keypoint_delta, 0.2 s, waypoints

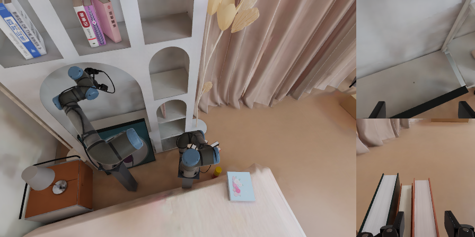R 380 1866 841, 78 44 45, 50 0 -87, 53. L -560 926 903, 3 89 46, 100 0 -7, 88. Camera 2142, 0 82 57, 100 0 0

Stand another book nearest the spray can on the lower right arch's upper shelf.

R503508501502500495498500503
